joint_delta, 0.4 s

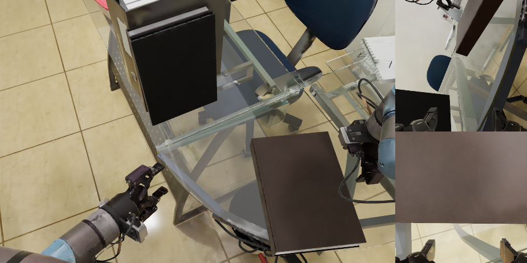R joints 46 -83 124 -131 -89 -297, 415 -517 62, 0 0 -100, 96 -28 0, 87. L joints 57 -37 116 -239 -119 -97, 568 -51 60, 44 -85 -29, -38 11 -92, 75. Camera 204 -3 871, 48 -19 -86, -38 -92 -1

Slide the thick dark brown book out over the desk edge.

R500500500500500500501 L424588597213586577501
